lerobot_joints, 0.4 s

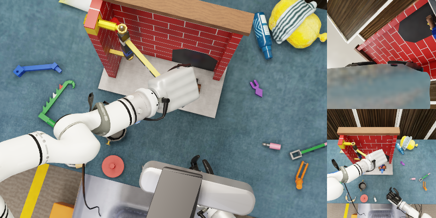R joints -12 -107 34 -86 -1 -27 43, 296 -104 114, 88 9 47, 31 64 -70, 23, tips -13 77 128, -11 123 133, -17 90 80, -35 89 75, -54 94 72. L joints -107 -36 -4 -111 -160 -12 -130, 414 3 352, 1 1 -100, 53 -85 0, 23, tips 20 72 129, 23 119 134, 24 86 78, 40 87 71, 58 93 65. Camera 195 -17 1360, 17 4 -98, 21 -98 0
{"right_j1.pos": -11.9, "right_j2.pos": -107.0, "right_j3.pos": 33.9, "right_j4.pos": -86.3, "right_j5.pos": -1.2, "right_j6.pos": -27.0, "right_j7.pos": 43.1, "right_grip.pos": 22, "right_thumb_x.pos": -12.9, "right_thumb_y.pos": 77.5, "right_thumb_z.pos": 127.8, "right_index_x.pos": -11.3, "right_index_y.pos": 123.2, "right_index_z.pos": 133.4, "right_middle_x.pos": -17.1, "right_middle_y.pos": 89.7, "right_middle_z.pos": 80.4, "right_ring_x.pos": -34.9, "right_ring_y.pos": 89.0, "right_ring_z.pos": 75.3, "right_little_x.pos": -54.0, "right_little_y.pos": 94.4, "right_little_z.pos": 72.1, "left_j1.pos": -106.7, "left_j2.pos": -36.3, "left_j3.pos": -4.3, "left_j4.pos": -110.6, "left_j5.pos": -160.2, "left_j6.pos": -12.1, "left_j7.pos": -129.7, "left_grip.pos": 23, "left_thumb_x.pos": 20.3, "left_thumb_y.pos": 72.2, "left_thumb_z.pos": 128.8, "left_index_x.pos": 23.4, "left_index_y.pos": 118.9, "left_index_z.pos": 134.5, "left_middle_x.pos": 23.7, "left_middle_y.pos": 85.7, "left_middle_z.pos": 78.5, "left_ring_x.pos": 40.5, "left_ring_y.pos": 87.0, "left_ring_z.pos": 70.9, "left_little_x.pos": 58.1, "left_little_y.pos": 93.5, "left_little_z.pos": 64.6}

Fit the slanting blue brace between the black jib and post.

{"right_j1.pos": -11.9, "right_j2.pos": -107.0, "right_j3.pos": 33.9, "right_j4.pos": -86.3, "right_j5.pos": -1.2, "right_j6.pos": -27.0, "right_j7.pos": 43.1, "right_grip.pos": 27, "right_thumb_x.pos": -12.9, "right_thumb_y.pos": 77.5, "right_thumb_z.pos": 127.8, "right_index_x.pos": -11.3, "right_index_y.pos": 123.2, "right_index_z.pos": 133.4, "right_middle_x.pos": -17.2, "right_middle_y.pos": 89.7, "right_middle_z.pos": 80.5, "right_ring_x.pos": -34.9, "right_ring_y.pos": 89.0, "right_ring_z.pos": 75.3, "right_little_x.pos": -54.0, "right_little_y.pos": 94.4, "right_little_z.pos": 72.1, "left_j1.pos": -103.0, "left_j2.pos": -32.8, "left_j3.pos": -10.1, "left_j4.pos": -109.1, "left_j5.pos": -157.7, "left_j6.pos": -5.3, "left_j7.pos": -131.0, "left_grip.pos": 30, "left_thumb_x.pos": 20.3, "left_thumb_y.pos": 72.6, "left_thumb_z.pos": 128.7, "left_index_x.pos": 23.4, "left_index_y.pos": 118.5, "left_index_z.pos": 134.3, "left_middle_x.pos": 23.7, "left_middle_y.pos": 85.7, "left_middle_z.pos": 78.4, "left_ring_x.pos": 40.4, "left_ring_y.pos": 87.0, "left_ring_z.pos": 70.8, "left_little_x.pos": 58.1, "left_little_y.pos": 93.5, "left_little_z.pos": 64.6}
